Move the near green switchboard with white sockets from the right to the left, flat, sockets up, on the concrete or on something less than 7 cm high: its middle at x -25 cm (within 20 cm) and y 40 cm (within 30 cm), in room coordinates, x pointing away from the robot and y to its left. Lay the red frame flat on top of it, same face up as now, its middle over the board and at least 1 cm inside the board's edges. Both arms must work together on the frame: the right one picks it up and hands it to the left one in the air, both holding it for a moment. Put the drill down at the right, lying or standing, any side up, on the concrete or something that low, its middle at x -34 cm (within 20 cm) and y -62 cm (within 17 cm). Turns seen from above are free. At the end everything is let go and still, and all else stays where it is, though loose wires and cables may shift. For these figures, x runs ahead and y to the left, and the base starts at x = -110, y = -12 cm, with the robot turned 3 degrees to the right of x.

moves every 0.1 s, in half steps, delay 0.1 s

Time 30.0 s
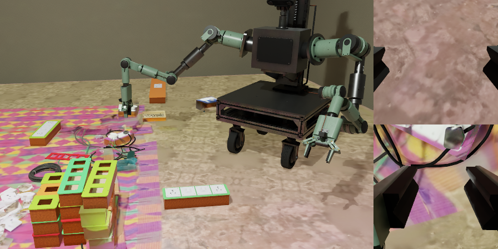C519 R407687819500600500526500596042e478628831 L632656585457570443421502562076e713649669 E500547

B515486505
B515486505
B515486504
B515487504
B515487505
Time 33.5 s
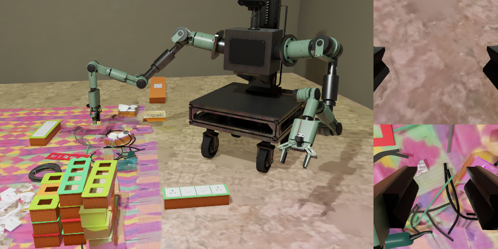C519 R363687789500600500519500598042e433628806 L605656572462570440417502555076e679649662 E500547

B515487505
B515487505
B516488505
B516488505
B516488505
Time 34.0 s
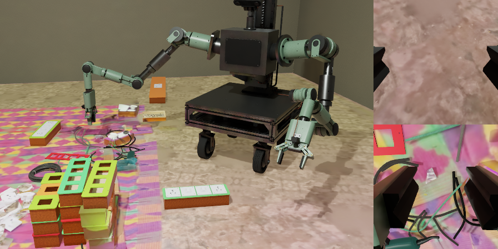C519 R357687784500600500518500598042e427628803 L601656571462570440416502555076e674649661 E500547

B516488504
B516488504
B516488505
B516488505
B516488505
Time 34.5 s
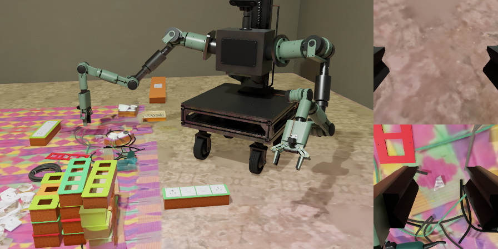C519 R350687780500600500517500599042e421628799 L598656569463570439416502554076e669649660 E500547

B516488505
B516488505
B516488505
B517489505
B517489505
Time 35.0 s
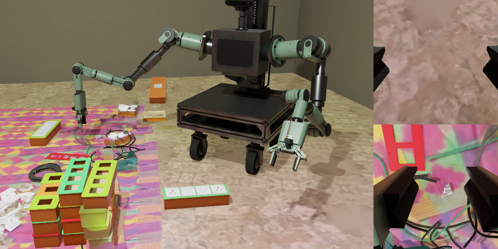C519 R344687775500600500516500599042e414628795 L594656567464570439415502553076e665649659 E500547

B517489505
B516488505
B516488505
B516488505
B516488505
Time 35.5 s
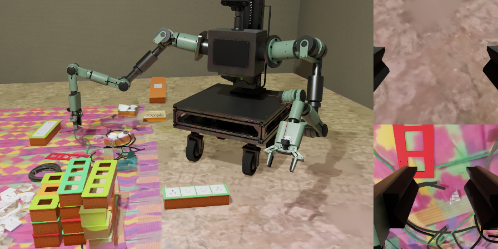C519 R339687770500600500515500599042e408628791 L590656564464570438414502552076e660649657 E500547

B516488505
B516488505
B512491503
B509495502
B505498501
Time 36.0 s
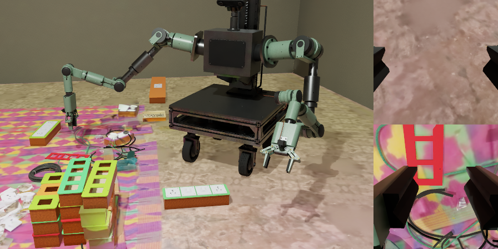C519 R333687766500600500514500599042e403628787 L587656562465570438414502551076e656649656 E500547

hold
hold
hold
R500520500
R499540498
R499562498
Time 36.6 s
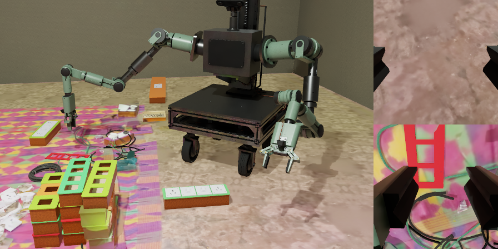C519 R332689765500600500514500599042e402628786 L586656562465570438414502551076e655649656 E500547

R500578500
R502582499
R502580499
R502562499
R500546500
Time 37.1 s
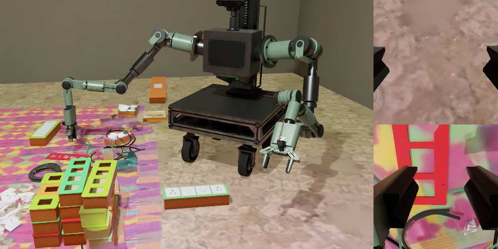C519 R332708765500600500514500599042e406631786 L586656562465570438414502551076e655649656 E500547

R500522500
R500506500
hold
hold
R503526501
R504552500
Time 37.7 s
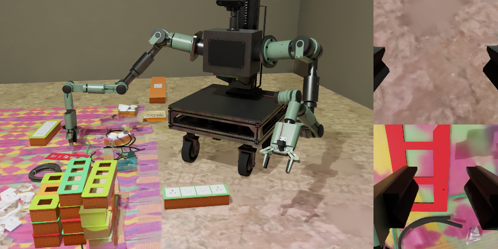C519 R331713765500600500514500599042e406632786 L586656562465570438414502551076e655649656 E500547

R507568501
R505574502
R504554500
R502530499
R500520500
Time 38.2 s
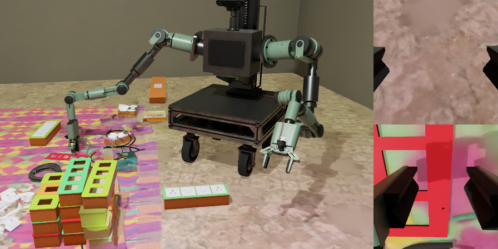C519 R333729765500600500514500599042e407632786 L586656562465570438414502551076e655649656 E500547

R500518500
R500510500
hold
hold
hold
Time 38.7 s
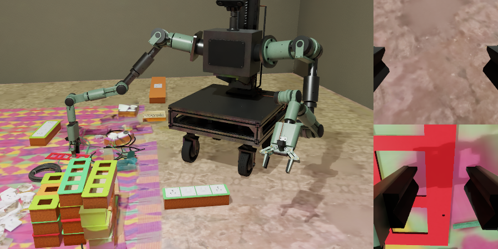C519 R334732765501600500513500599042e406632785 L586656562465570438414502551076e655649656 E500547

R497500499499500498495
R497500499499500498495
R498500501500500500492
R498500501501500502492
R499502498499500503492
R498500501500500500492
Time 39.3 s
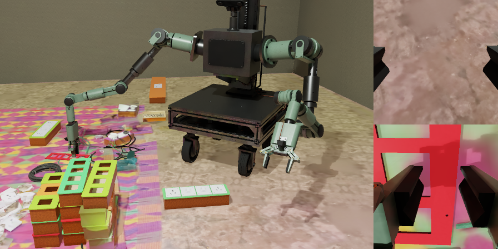C519 R333731764501600499513501599031e405631785 L586656562465570438414502551076e655649656 E500547

R501502502500500500492
R501500502500500500492
R503502501500500500492
R500502500500500500495
R500502500500500500495
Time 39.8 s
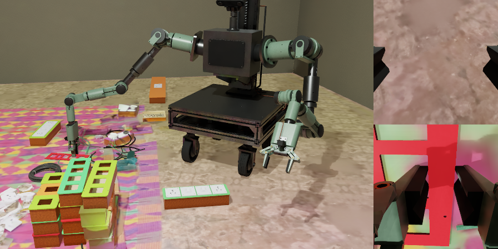C519 R332731764500600499513501599023e406631785 L587656562465570438414502551076e655649656 E500547

R500500500500500500506
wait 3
R499478503
R498456501
R500436500
R500420500
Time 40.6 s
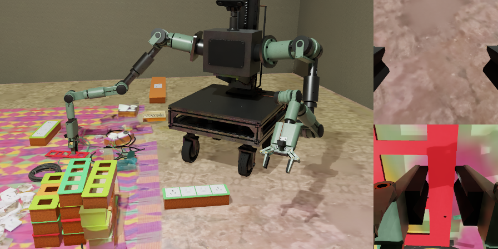C519 R332725765500600499513501599023e406632786 L587656562465570438414502551076e655649656 E500547

R500428500
R500438500
R500466500
R499492498
hold
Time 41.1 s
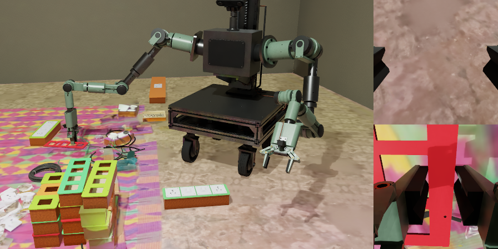C519 R333710765501600499513501599023e407632786 L587656562465570438414502551076e655649656 E500547

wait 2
R509478492500494500500
R519454485500488500500
R531426473500480500500
R541404463500474500500
R546392460500468500500
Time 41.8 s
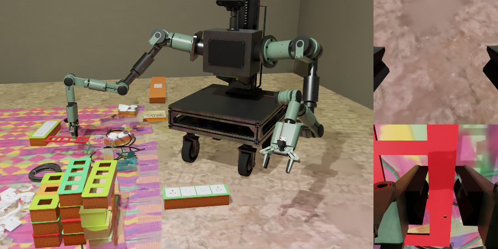C519 R337698761500600500502500600023e407632786 L587656562465570438414502551076e655649656 E500547

R547386457500462500500
R549388456500458500500
R551388455501454502500
R566410442501448502500
R582432429500444500500
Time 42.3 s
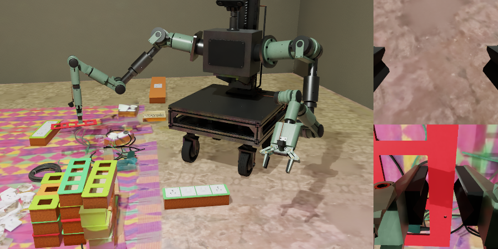C519 R352669749501600500464500593023e404630782 L586656562465570438414502551076e655649656 E500547

R593458420499444498500
R597474415500446500500
R600486413500448500500
R601494411500448500500
R602498413499450498500
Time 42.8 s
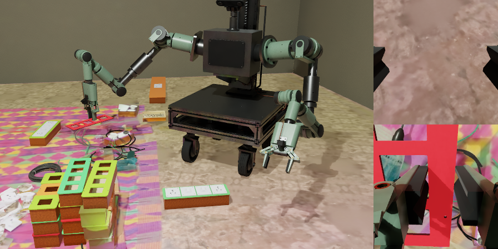C519 R376660728500600501423500564023e407630771 L586656562465570438414502551076e655649656 E500547

R602500412497450499500e524506450
R602500413498450501500e523502448
R602500413500450500500
R602500412500450500500 L483496519507500496500
R602498412500452500500 L463492537514500492500
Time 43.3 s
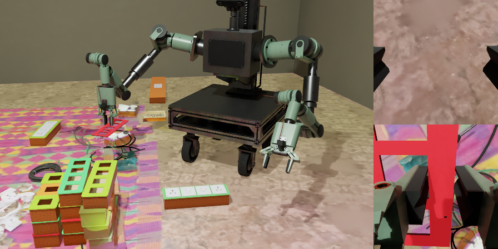C519 R403660705500600500403500522023e415631755 L586656563466571439414502551076e653648654 E500547

R604498412499452498500 L437480556520502486491
R604500412499452498500 L419478576527504483491
R603500413500454500500e538480433 L405472585531504482486
R603498413500456500500e538476433 L400470588533502481493
R603498413498456501500 L398468589533504481490
